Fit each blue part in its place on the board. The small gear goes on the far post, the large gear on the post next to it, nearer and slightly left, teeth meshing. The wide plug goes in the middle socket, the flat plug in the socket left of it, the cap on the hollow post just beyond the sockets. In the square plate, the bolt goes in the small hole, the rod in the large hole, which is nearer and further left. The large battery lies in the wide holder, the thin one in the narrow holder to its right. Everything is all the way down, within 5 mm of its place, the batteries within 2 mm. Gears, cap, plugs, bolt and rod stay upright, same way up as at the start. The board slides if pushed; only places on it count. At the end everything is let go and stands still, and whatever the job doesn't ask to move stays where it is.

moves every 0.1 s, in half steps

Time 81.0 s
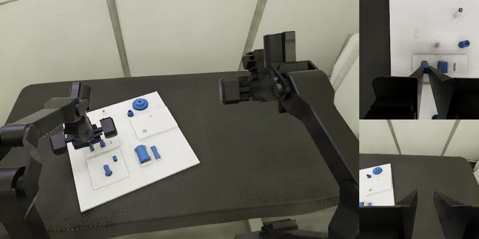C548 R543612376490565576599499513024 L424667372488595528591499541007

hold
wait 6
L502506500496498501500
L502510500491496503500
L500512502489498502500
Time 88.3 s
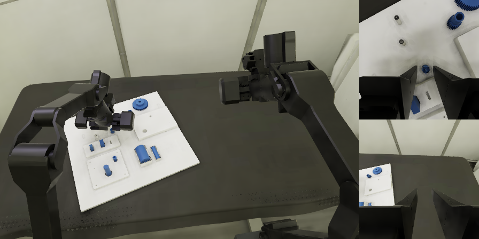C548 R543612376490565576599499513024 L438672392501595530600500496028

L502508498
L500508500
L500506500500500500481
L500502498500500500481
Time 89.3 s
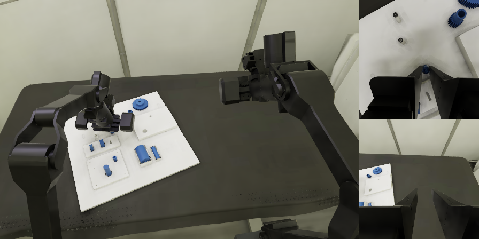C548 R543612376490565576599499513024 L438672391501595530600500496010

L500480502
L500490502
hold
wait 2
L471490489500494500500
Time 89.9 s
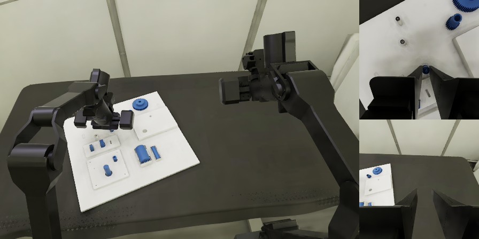C548 R543612376490565576599499513024 L438670391501595530600500496010

L423474464500482500500
L410472454500478500500
L450484473500486500500
L491494492
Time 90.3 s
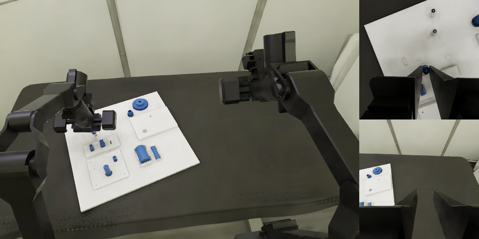C548 R543612376490565576599499513024 L425666385498595530600500507010

hold
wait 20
L500504500
L498506500
L500510498
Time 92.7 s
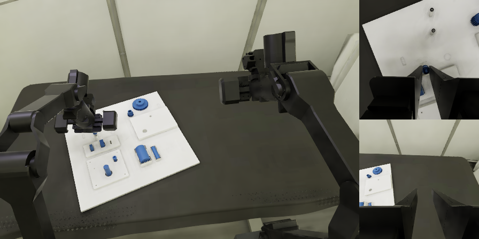C548 R543612376490565576599499513024 L425666385498595530600500507010

L500510500
L500510500
L500510500
L500508500
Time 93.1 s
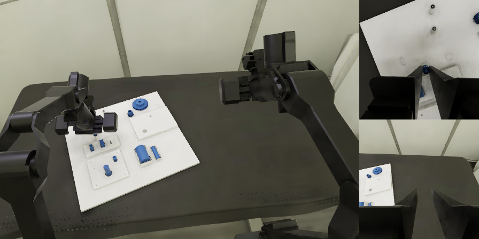C548 R543612376490565576599499513024 L425668385498595530600500507010

L502508500
L500508500
L500510500
L500510502
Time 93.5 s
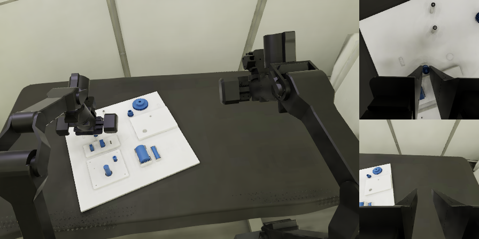C548 R543612376490565576599499513024 L425669385498595530600500507010

L500506500
L500504500
hold
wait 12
L500500500500502500512
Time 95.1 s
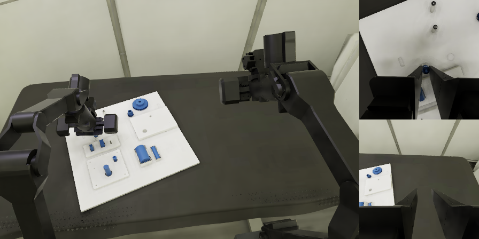C548 R543612376490565576599499513024 L425670385498595530600499507012

L500500500502502500512
L500500498500500500508
hold
L500496502
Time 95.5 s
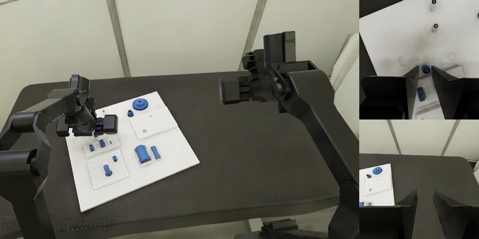C548 R543612376490565576599499513024 L425670385498595530600500507021

hold
hold
L500488500500500500507
L500476498500500500507
L500468500
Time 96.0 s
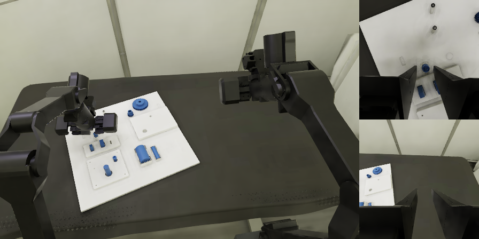C548 R543612376490565576599499513024 L425667385498595530600500507029

L500480500
L500488500
L500490500
L502494500
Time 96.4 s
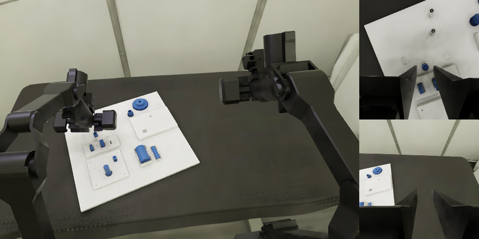C548 R543612376490565576599499513024 L425665385498595530600500507028

hold
hold
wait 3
L509500516502502498500
L536498551506508499500
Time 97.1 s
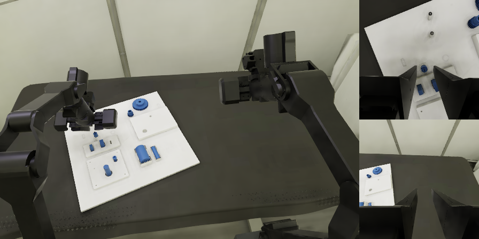C548 R543612376490565576599499513024 L425664386499595530600500506028

L570500589512516500500
L598500612516522501500
L609506608516524499500
L599510586514520498500
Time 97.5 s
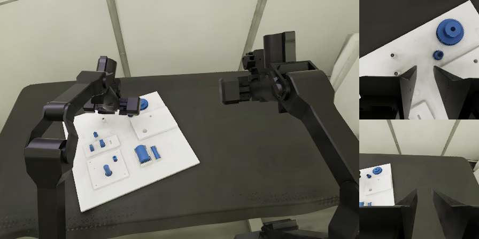C548 R543612376490565576599499513024 L446666408505591541600499491028

L572508551508514499500
L529504521504504501500
L503500505
L496504499
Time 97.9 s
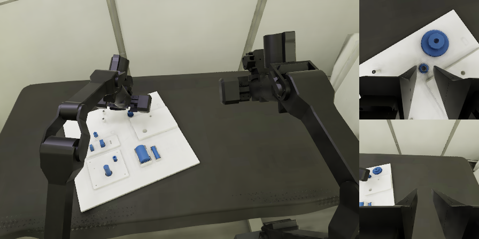C548 R543612376490565576599499513024 L452667412506590543599499487028

hold
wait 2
L500506502
L498510502
L500514502
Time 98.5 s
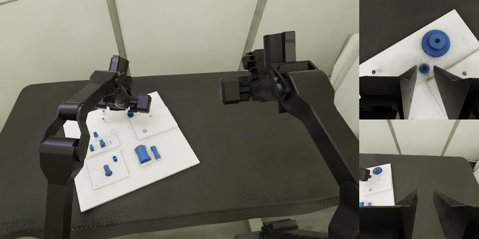C548 R543612376490565576599499513024 L452668412506590543599499487028

L500514502
L498512500
L500512500
L500508500
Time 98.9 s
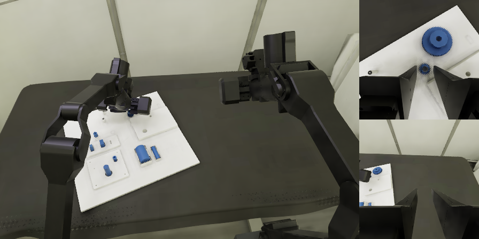C548 R543612376490565576599499513024 L452670412506590543599499487028

L500508500
L500510500
L500506500500500500481
L498504500500502500481
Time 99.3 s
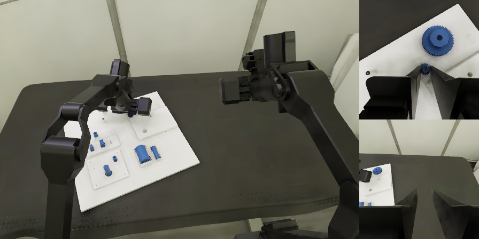C548 R543612376490565576599499513024 L452671412506590543599499487014

L498504500498502500495
hold
hold
hold
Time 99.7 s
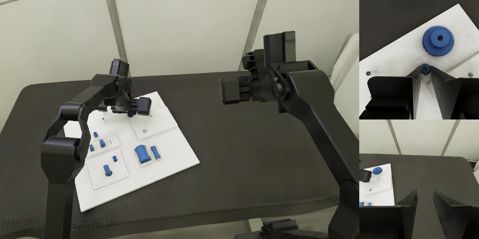C548 R543612376490565576599499513024 L451671413506590543599499487013

L500490498
L502478498
L500482500
L500490500
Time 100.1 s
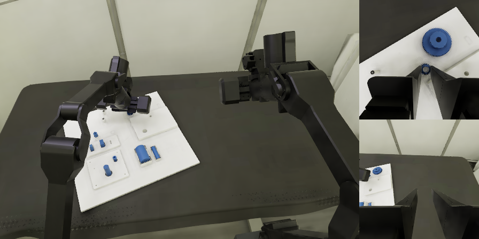C548 R543612376490565576599499513024 L451669412506590542599499487013

hold
hold
L500496502
hold
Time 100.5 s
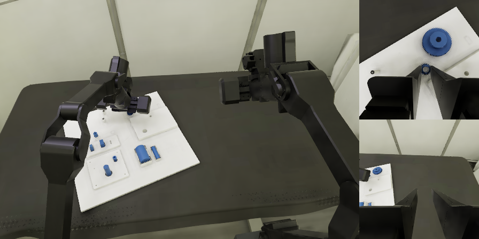C548 R543612376490565576599499513024 L451668412506590542599499487013

L502496500
hold
hold
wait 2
L448488507502488500500
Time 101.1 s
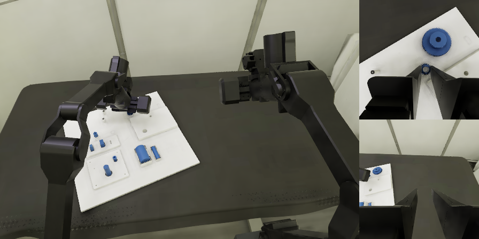C548 R543612376490565576599499513024 L451668412506590542599499488013

L350470513502470500500
L320464508502464500500
L394478500500478502500
L480496499
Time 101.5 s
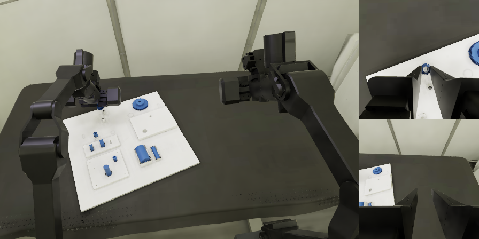C548 R543612376490565576599499513024 L425663414498590544600500505013

L510500500
hold
hold
hold
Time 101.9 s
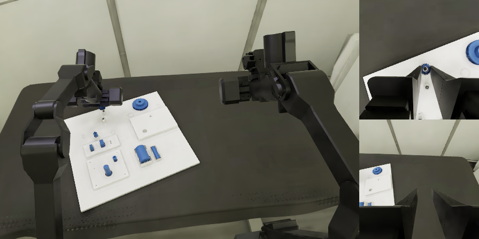C548 R543612376490565576599499513024 L426663414498590543600500505013

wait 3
L500508500
L502512498
L498514500
L500512500
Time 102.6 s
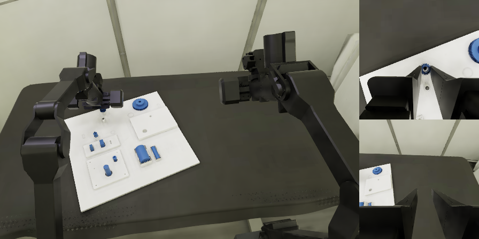C548 R543612376490565576599499513024 L426665413498590543600500505013

L500506500
L500504500
L498506502
L498504502
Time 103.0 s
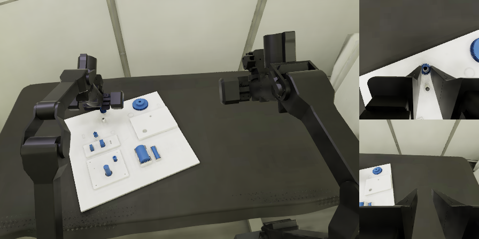C548 R543612376490565576599499513024 L426667413498590543600500505013

L500506500
L500506500
L498506500
L500504502
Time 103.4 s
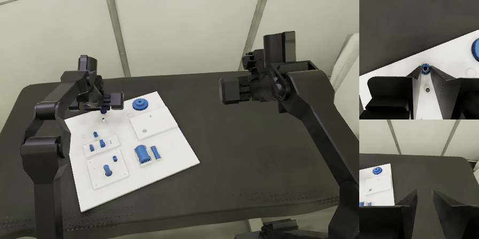C548 R543612376490565576599499513024 L426668413498590543600500505013

L500508502
L500510500
L500506500
L500506502
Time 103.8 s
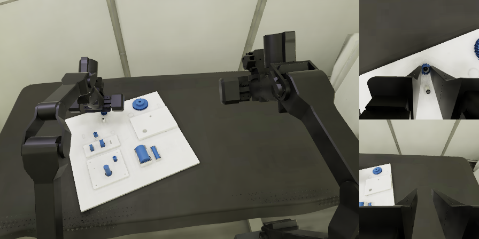C548 R543612376490565576599499513024 L426670413498590543600500505013

L500506502
L500506502
L500504502
hold
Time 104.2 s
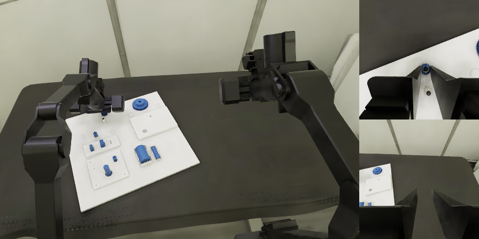C548 R543612376490565576599499513024 L426671414498590543600500505013

hold
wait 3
L500498500502500498512
L500502498500500498512
L502500500500500500507
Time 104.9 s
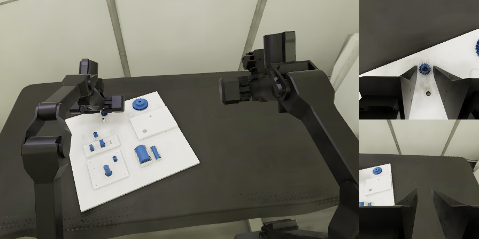C548 R543612376490565576599499513024 L426671414499590544600499505027

hold
hold
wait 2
L500492498500500500508
L500480498500500500508
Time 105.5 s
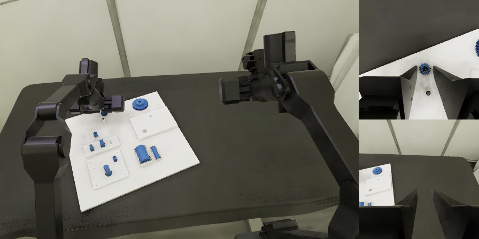C548 R543612376490565576599499513024 L426671414499590543600499505027

L500474500500500500521
L500474500500500500516
L498486500500500500508
L502494500
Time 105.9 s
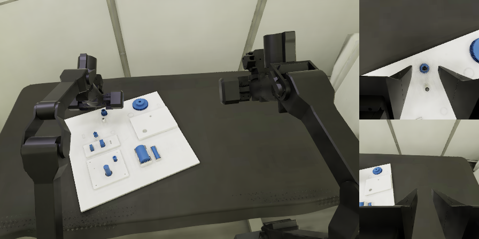C548 R543612376490565576599499513024 L426667413499590543600499505045

L500496502
hold
hold
hold
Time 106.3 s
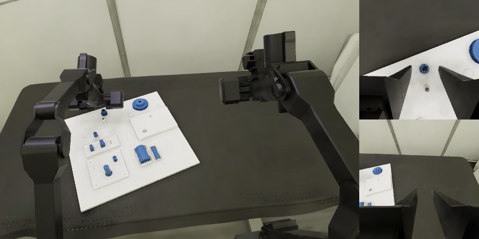C548 R543612376490565576599499513024 L426666414499590543600499505047

hold
L539500519508508499500
L630500557524526500500
L708500574537540498500
L689502555531534497500
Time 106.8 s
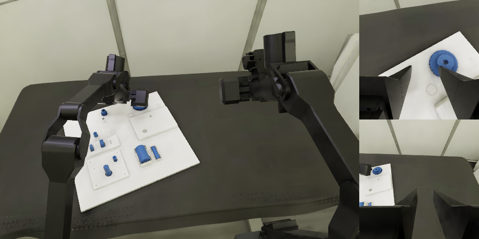C548 R543612376490565576599499513024 L454667424508581557599499486047

L591498524515516496500
L513498506
L494500501
hold
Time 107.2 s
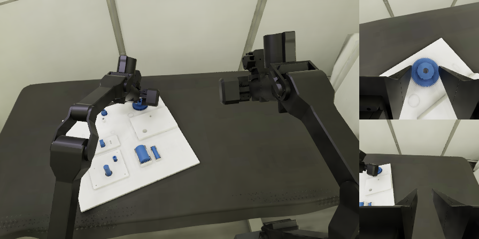C548 R543612376490565576599499513024 L459667426511579560599499483047

L502502498
hold
hold
hold
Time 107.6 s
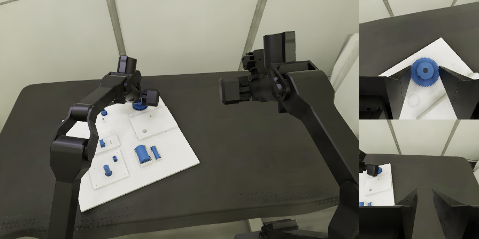C548 R543612376490565576599499513024 L459667426511579560599499483047

hold
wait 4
L500506500
L500512500
L498516502
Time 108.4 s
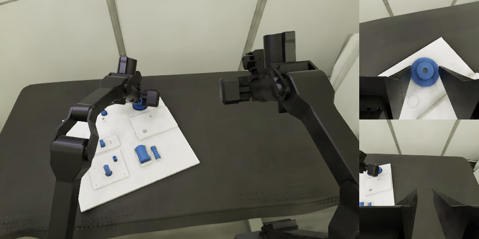C548 R543612376490565576599499513024 L459668426511579560599499483047

L498510502
L500510500
L500510500
L500510500
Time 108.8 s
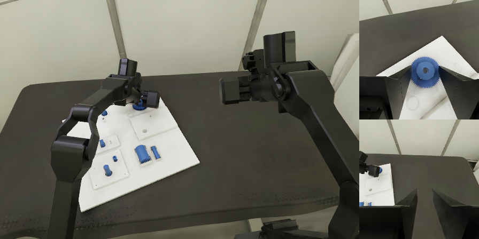C548 R543612376490565576599499513024 L460669426511579560599499483047

L500510500
L500510498
L498508500500500500479
L498506500500500500479
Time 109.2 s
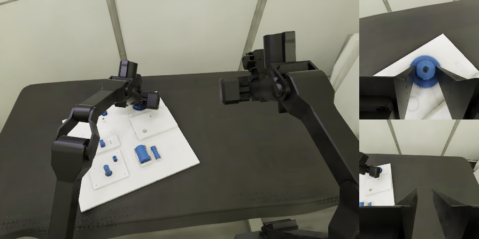C548 R543612376490565576599499513024 L460671426511579560599499483036

L500502500500500500491
hold
hold
hold
L500488498500500500507
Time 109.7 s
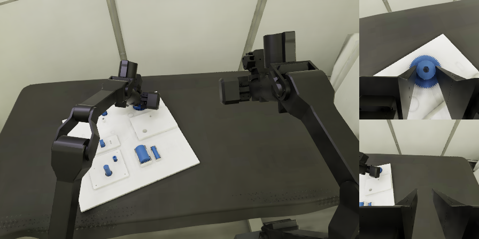C548 R543612376490565576599499513024 L460671426511579560599499483030

L502478498
L500480500
L498490502
hold
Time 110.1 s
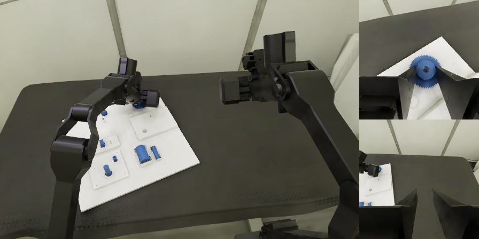C548 R543612376490565576599499513024 L460668426511579560599499483031

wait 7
L492498497
L470494487500496500500
L441490476500492502500
L421484462500488502500
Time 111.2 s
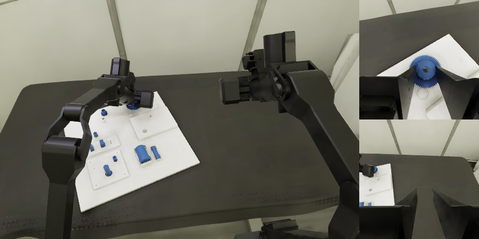C548 R543612376490565576599499513024 L452666422509579560599499487031

L409484448500488500500
L407488437500488500500
L412492432500488500500
L426494435500488500500
